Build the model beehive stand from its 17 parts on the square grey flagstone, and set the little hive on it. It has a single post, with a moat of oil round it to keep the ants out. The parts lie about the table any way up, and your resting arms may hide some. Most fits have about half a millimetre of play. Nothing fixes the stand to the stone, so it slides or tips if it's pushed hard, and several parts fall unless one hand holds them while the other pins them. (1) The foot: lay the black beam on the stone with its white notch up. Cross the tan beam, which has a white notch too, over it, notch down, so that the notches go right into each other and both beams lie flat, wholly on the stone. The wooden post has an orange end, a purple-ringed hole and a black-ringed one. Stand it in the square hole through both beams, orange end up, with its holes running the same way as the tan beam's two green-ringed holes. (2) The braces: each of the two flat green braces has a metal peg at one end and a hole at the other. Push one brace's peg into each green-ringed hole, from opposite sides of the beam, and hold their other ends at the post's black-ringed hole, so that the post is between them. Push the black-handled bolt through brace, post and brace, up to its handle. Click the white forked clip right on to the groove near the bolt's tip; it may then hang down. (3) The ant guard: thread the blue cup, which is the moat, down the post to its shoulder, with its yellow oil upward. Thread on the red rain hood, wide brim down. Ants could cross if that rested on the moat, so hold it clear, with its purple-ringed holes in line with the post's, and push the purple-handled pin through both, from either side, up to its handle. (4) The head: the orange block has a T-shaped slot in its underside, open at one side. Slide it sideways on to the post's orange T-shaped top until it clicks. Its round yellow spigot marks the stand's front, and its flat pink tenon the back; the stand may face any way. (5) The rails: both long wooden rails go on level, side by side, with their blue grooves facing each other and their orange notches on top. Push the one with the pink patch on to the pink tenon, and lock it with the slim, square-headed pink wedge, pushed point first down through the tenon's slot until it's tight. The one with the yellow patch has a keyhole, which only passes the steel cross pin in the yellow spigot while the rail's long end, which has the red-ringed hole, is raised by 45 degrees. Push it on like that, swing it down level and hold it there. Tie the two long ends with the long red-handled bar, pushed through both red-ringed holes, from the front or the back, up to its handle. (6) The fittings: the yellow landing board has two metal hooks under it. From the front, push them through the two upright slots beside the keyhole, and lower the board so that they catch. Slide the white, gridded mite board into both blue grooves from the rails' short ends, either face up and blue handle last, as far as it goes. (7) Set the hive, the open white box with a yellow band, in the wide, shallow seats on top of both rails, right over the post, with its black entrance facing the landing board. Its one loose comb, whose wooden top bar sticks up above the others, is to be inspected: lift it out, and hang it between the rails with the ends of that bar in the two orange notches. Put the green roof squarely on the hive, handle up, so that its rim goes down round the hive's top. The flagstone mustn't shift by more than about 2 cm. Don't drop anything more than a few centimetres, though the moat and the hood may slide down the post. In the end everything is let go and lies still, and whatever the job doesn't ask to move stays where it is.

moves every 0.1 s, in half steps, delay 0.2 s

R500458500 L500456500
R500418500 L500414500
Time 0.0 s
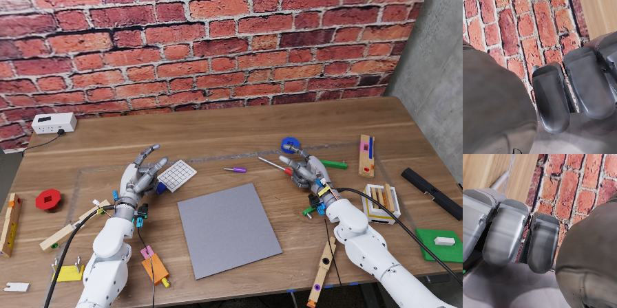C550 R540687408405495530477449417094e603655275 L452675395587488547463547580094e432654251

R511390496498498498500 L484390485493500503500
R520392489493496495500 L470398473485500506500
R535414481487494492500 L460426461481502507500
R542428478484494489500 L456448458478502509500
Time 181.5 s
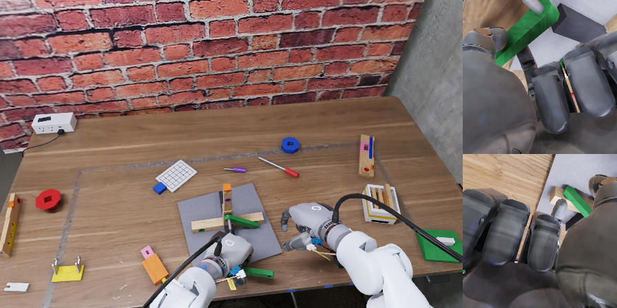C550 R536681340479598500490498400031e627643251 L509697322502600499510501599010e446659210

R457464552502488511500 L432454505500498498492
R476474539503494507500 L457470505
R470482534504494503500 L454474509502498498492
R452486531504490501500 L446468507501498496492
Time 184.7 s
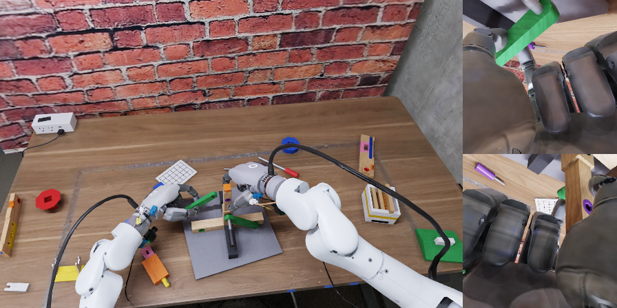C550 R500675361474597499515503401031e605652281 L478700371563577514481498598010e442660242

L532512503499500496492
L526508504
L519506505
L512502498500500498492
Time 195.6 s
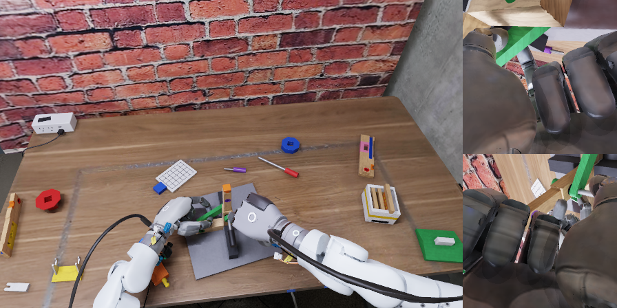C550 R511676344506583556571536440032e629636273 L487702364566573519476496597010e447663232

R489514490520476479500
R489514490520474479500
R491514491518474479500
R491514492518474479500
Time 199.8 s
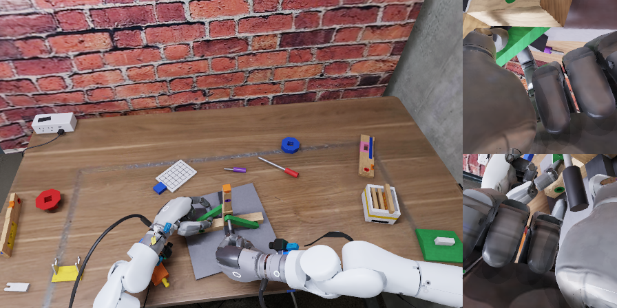C550 R502691340485541590598498518032e626633284 L487702364566573519476496597010e447663232

R496504512
R499502506502500500467
R500500502502500500467
R500500498500500500487
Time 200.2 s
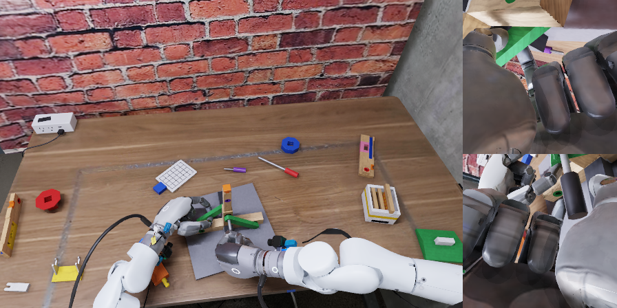C550 R502692342485541590598498518023e625633285 L487702364566573519476496597010e447663232

R500500498500500502488
R500500498500500502488
hold
hold
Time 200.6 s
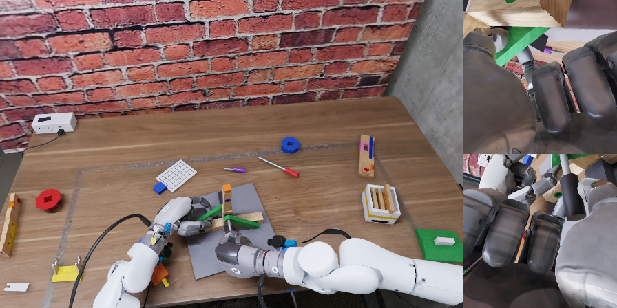C550 R502692342485540590598499518015e625633285 L487702364566573519476496597010e447663232

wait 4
R500498500498498498490 L500500500500500498493
R502496500494498497490 L498500498503500496493
R502494502494498499490 L498500498505500497493
R504492503494496499490
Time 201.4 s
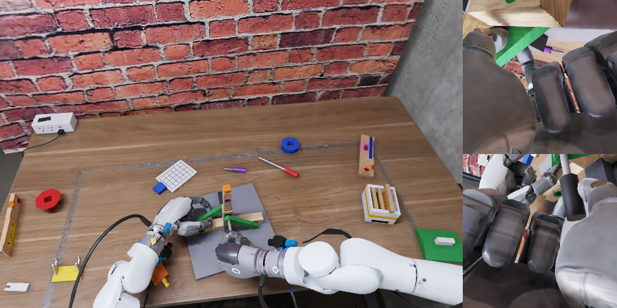C550 R502692342484542590598499518015e625633285 L487702364566572520476495597010e447663232

R501494508
R499496516
R497498516
R497498516
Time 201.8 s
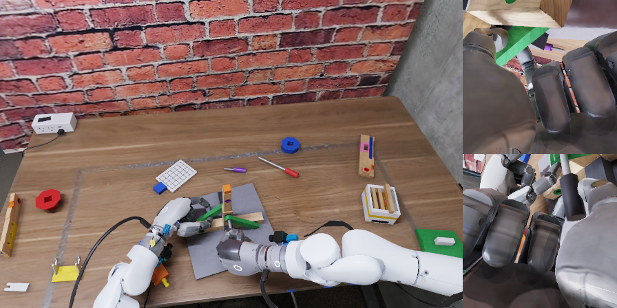C550 R502691342483545588598499520015e625631286 L486702364567571521476494597010e447663232

R497498518
R497498516
R497498516
R497498518
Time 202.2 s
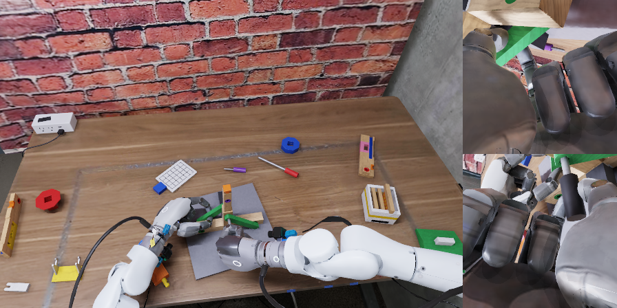C550 R502691345482545588598499520015e625632287 L486702364567571521476494597010e447663232

R499498518
R497498518
R497498518
R499498518
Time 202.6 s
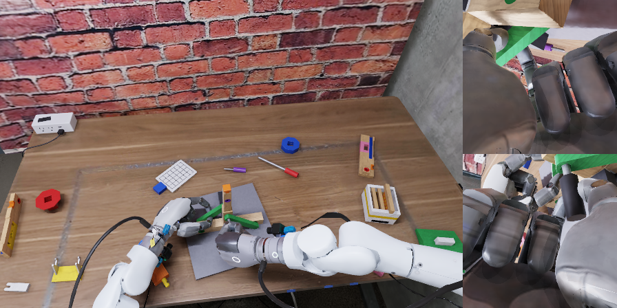C550 R501691347482545588598499520015e624632288 L486702364567571521476494597010e446663232

R499498516
R497498516
R497498516
R500498514
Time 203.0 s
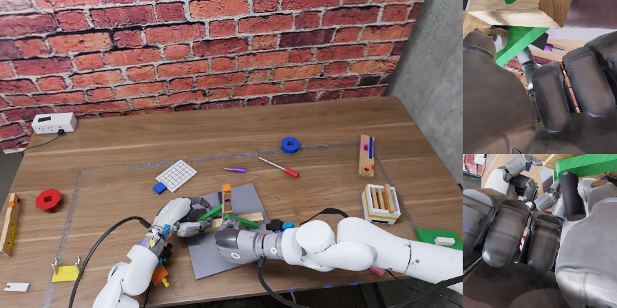C550 R501691349482545588598499520015e623632289 L486702364567571521476494597010e446663232

R500498510
R501498508
R501498508
R501498506
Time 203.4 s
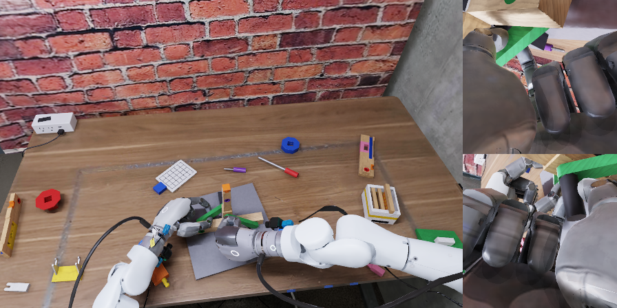C550 R501691350482545587598499520015e622632290 L486702364567571521476494597010e446663232

R501498506
R501498506
R501498504
R501498504
R501498504502502500520 L500500500502500498519
R501498504502502500520 L500500500502500498519
R501498504502502500515 L502500500500500500514
R499502496 L501490504
R499504496 L501490504
R499504496 L501490506
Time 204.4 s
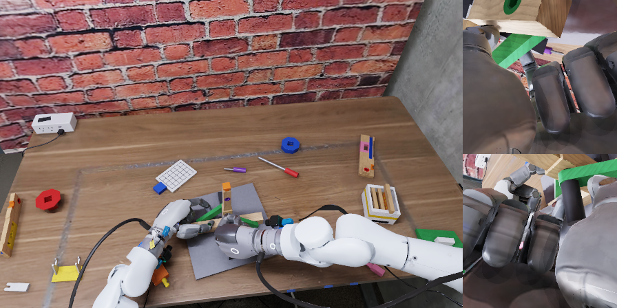C550 R501691352483544588598499519029e622632290 L486703363567571520476495597024e446663232

R499504496 L501490506
R500484488 L488476502
R501466482 L474462498
R501452482 L462452496
R502448486 L462452496
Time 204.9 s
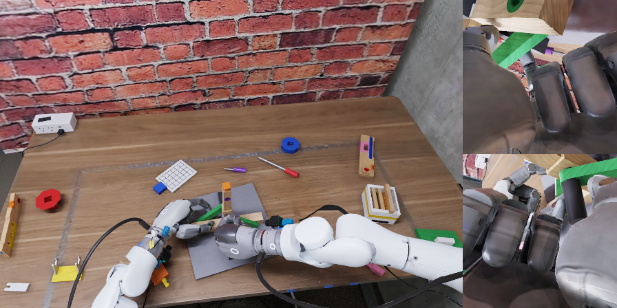C550 R501689351483545588598499519029e623632290 L485702362567571520477495597024e446662231

R502466490 L476468498
R501484496 L489482504
L499490504
L499488506
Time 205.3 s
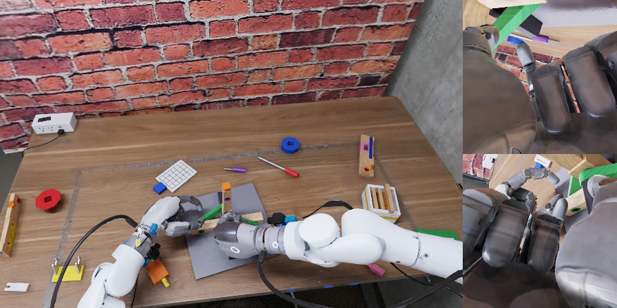C550 R501682348483544588598499519029e624629291 L480696361567571520476495597024e443662228

L499488506
L499488506
L499488506
L499488506
L499490506
L499494504
L499496504
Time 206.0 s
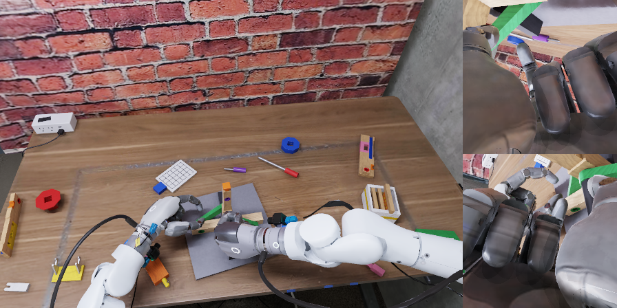C550 R501681348483544588598499519030e624629291 L480696361567571520476494597024e443662228

hold
hold
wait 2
L476496484503500509512
L450492470505502517512
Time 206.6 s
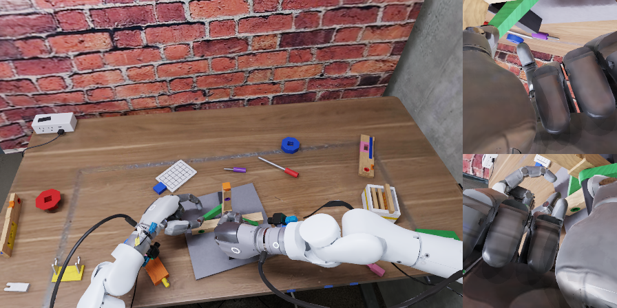C550 R501681348483544588598499519030e624629291 L480695361567571521476494597024e443661228

L434490459505502521507
L432494459505502521500
L434496457504504523500
L434498459504504523500
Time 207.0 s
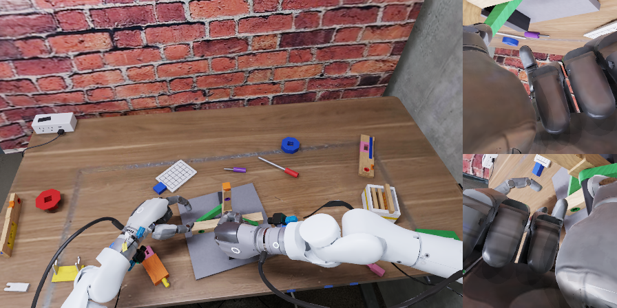C550 R501681348483544588598499519030e624629291 L470693356560577523478488597035e438659223

L433496461502502523500
L431498461502502523500
L434498459502502525500
L431500461502502525500
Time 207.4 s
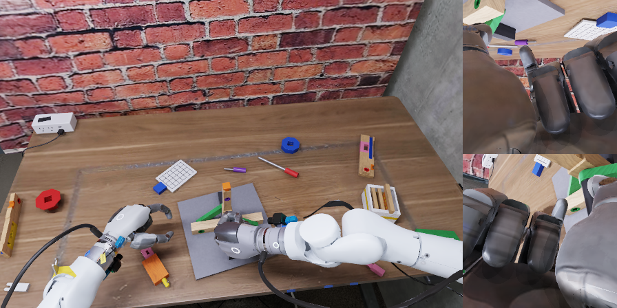C550 R501681348483544588598499519030e624629291 L457692349548584524482483597035e432655217

L433500461500502522500
L431502463500502522500
L431502463498502522500e464464470
L431502463498500522500e466462472
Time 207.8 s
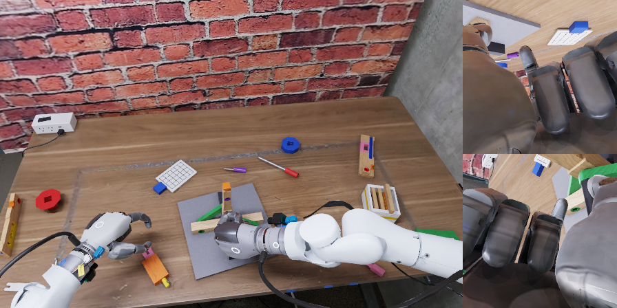C550 R501681348483544588598499519030e624629291 L444692342535590525486479597035e426650211

L433502463496502522500
L435506461495502521500
L431508464495502521500
L429510464495502519500
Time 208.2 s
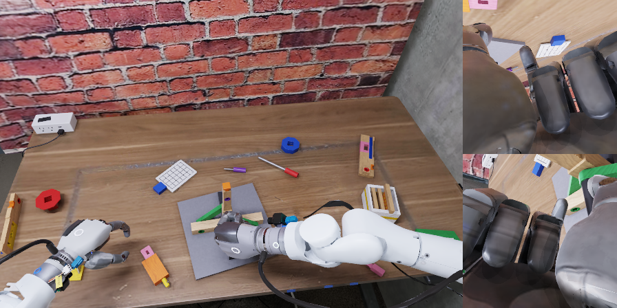C550 R501681348483544588598499519030e624629291 L431692335522595524490478597035e420644206

L428508466495502519500
L428510468493500519500
L428510468493502517500
L428512468491502517500
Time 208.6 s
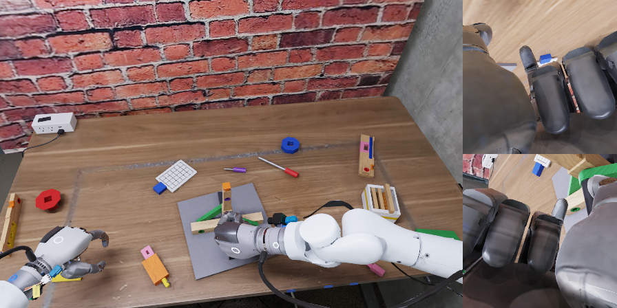C550 R501681348483544588598499519030e624629291 L418693329509597521494480598035e416638204

L426512470491502517500
L428512470491502517500
L428514472490502515500
L428514472490502515500
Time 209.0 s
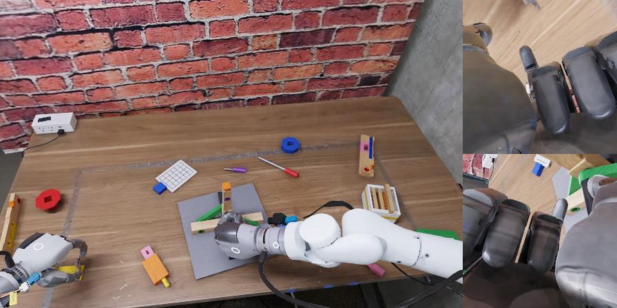C550 R501681348483544588598499519030e624629291 L404695323498599516497484599035e411633204

L427514474492502515500
L427512476492502515500
L427514478490502515500
L428512480492502513500
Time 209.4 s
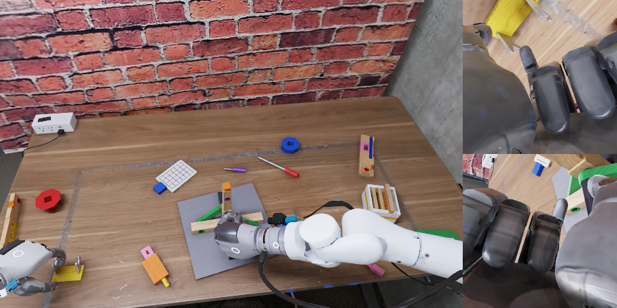C550 R501681348483544588598499519030e624629291 L390698318488599510500490600035e407629206

L458508487495502507500
L464512486495502505500
L461514488495504507500
L458512487493502507500
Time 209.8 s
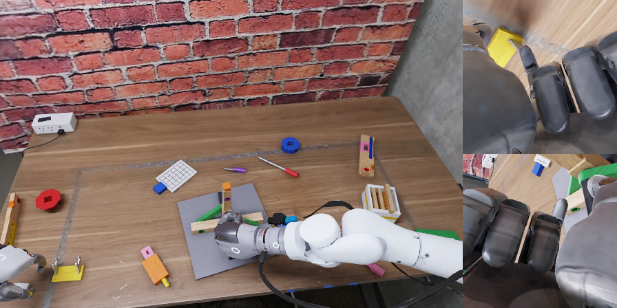C550 R501681348483544588598499519030e624629291 L379700315481598506502495600035e404625210

L467508491495502505500
L475508492
L481508493495500503500
L483508493
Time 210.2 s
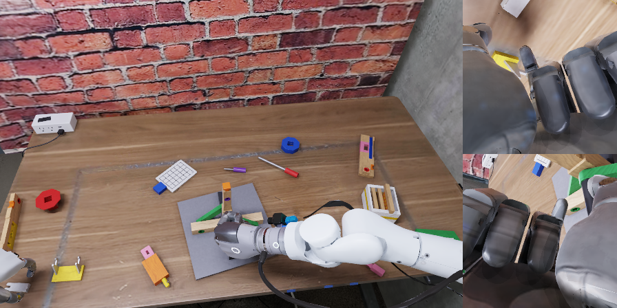C550 R501681348483544588598499519030e624629291 L371702313477597503503497600035e402622213

L485506493
L485506493498502502500
L487506494
L486506496497502504500
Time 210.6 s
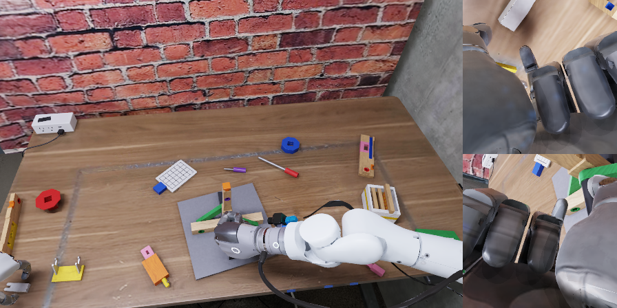C550 R501681348483544588598499519030e624629291 L368703312476597502503499600035e401621215

L489506494
L494504497
L498502498
hold
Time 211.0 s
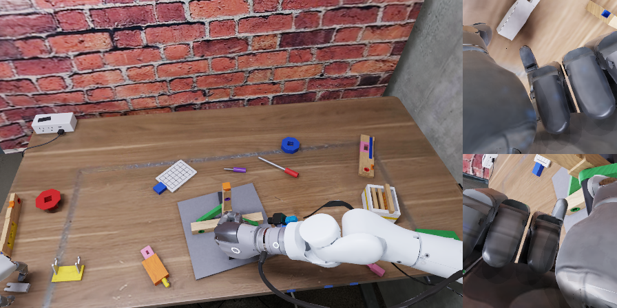C550 R501681348483544588598499519030e624629291 L366704311475597501504500600035e400621216

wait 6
L495514507
L490524515498498500500
L489526520
L491514519
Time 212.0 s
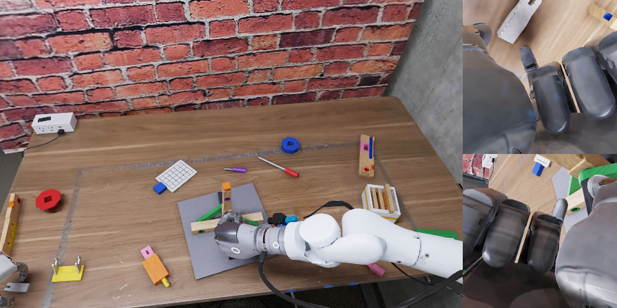C550 R501681348483544588598499519030e624629291 L365706312474597500504501600035e400621218

L494512513
L492512509
L493514505
L493510505
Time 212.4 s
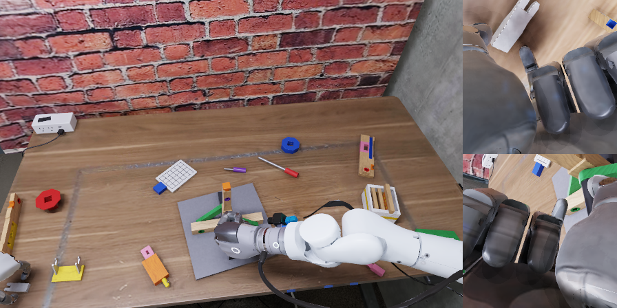C550 R501681348483544588598499519030e624629291 L364709314475597500504501600035e400622222

L495510503500498500492
L493512503500498500492
L493514503
L497508504502500500472
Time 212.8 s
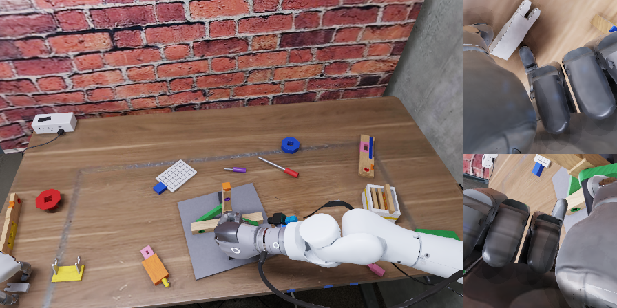C550 R501681348483544588598499519030e624629291 L363712314474597499504502600032e400622224

L500506500500500500472
L502504500500500500485
L502504498500500500485
L500504498500500500485
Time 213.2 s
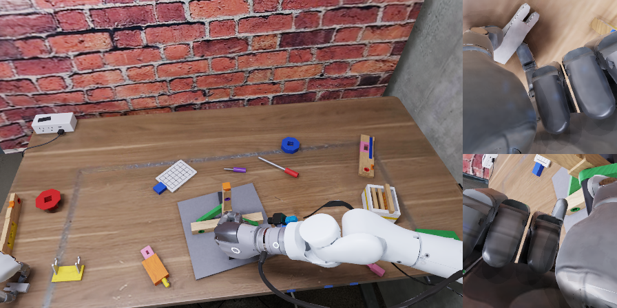C550 R501681348483544588598499519030e624629291 L362712315474597500504501600018e400623225

hold
hold
hold
L500504498
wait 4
R478488500493500507500 L512476502502500498490
R456474499484500514500 L523448508503500496490
R449466504485500518500 L526432512505502495490
R452466508487500518500 L536442518507504493490
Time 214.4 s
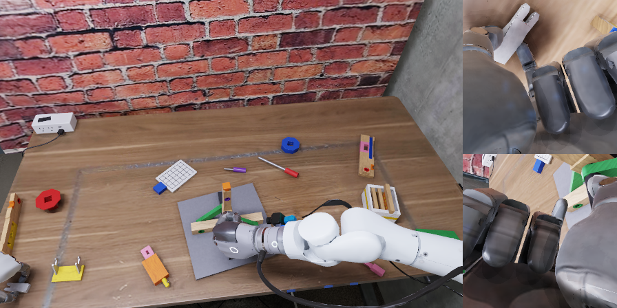C550 R499680347482548586598502519030e623629292 L364710315475597500503501600018e400622224

R451468504485500518500 L549452522509504491490
R447464504483500518500 L561456524510504487490
R469476505490500511500 L538472514505502493490
R470476507492500511495 L536474516505502493490
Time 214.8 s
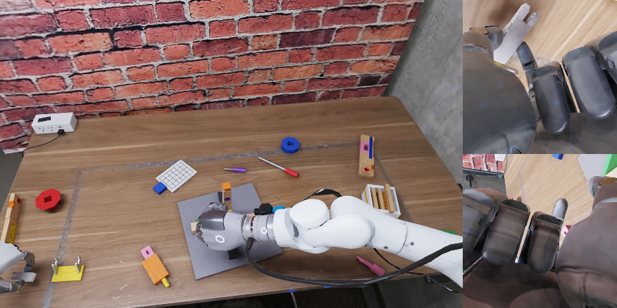C550 R488674347475555580597517519030e618632295 L372700318481598505505496600018e400621219

R461474504487500516495 L551466522508502489490
R449464502485500520500 L563458526510504487490
R471478505490502511500 L536472516505504493490e499494492
R473478504490502511500 L536474516506502491490e496492497
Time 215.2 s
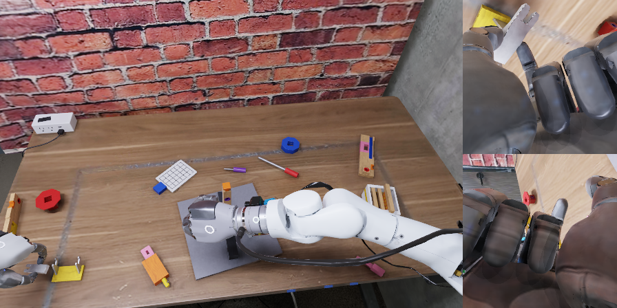C550 R481669347469559575595527517027e614634297 L382695322488599509506492599018e401623217

R465476502487502516500 L547468522506502489490
R457468501485500520500 L563466522506506487490
R475482502490500513500 L540476517504504490490
R479484503490502511500 L540478517504502490490
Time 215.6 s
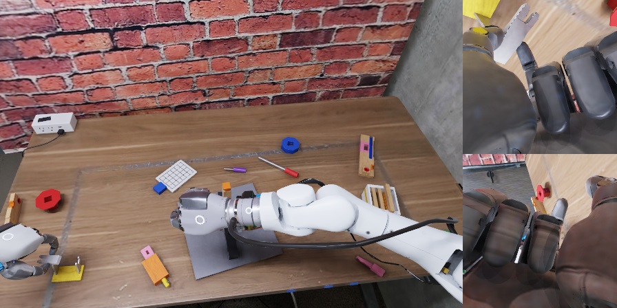C550 R474664346464562570591538514027e611636299 L391689325496599513507488599018e401622216

R472480499487502516500 L551470522504504486490
R466474497485500520500 L565462527507506485490
R482488499490500511500 L540478517503504492490
R484488499490502511500 L542476517504504490490
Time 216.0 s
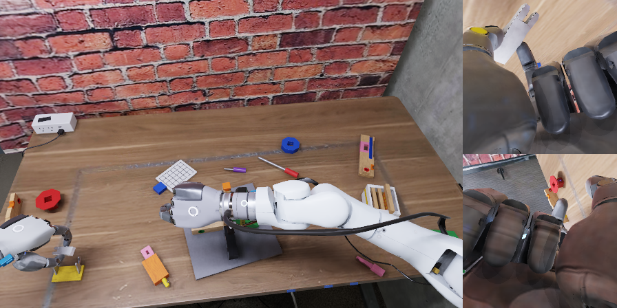C550 R469659346458563565587548510027e608638299 L400684329505599515508485598018e402623216

R479484495485502516500 L553470523502504486490
R473480492483502519500 L565464527505504483490
R484490497490502513500 L540476519504504490490
R486490496490500513500 L540478517502504490490
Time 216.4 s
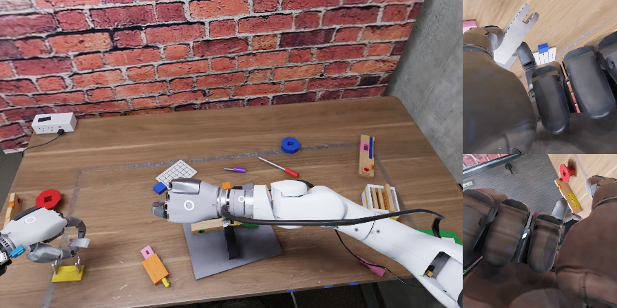C550 R465656345452564560582557505027e605640298 L410679332514598516509482598018e402624217

R485488492487500516500 L553472523502504486490
R484486489485502520500 L567466527503506484490
R491494492490502513500 L542478517502506490490
R498502498495502503500 L542478517502506490490
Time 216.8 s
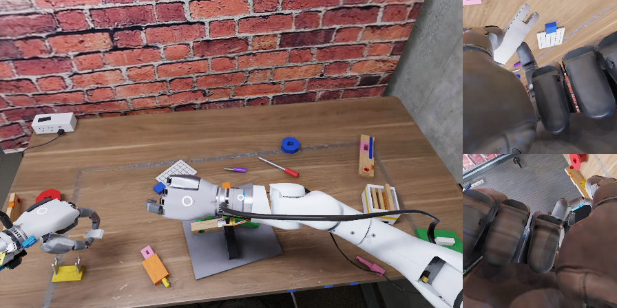C550 R462653344445563555576565501027e604642296 L419675336523596517510480598018e402624219

L553472523501506484490
L567468527501506482490
L542478519502504490490
L542478519500506490490
